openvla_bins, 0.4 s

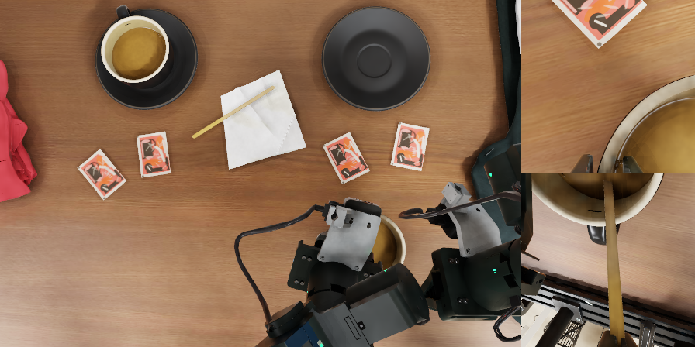R 192 143 551, -37 41 84, 93 11 36, 4. L 103 84 648, 18 -46 87, 97 25 -7, 15. Camera 718, -6 -10 -99

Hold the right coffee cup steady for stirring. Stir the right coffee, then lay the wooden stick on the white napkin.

121 130 93 153 139 135 0 127 127 120 131 133 127 95
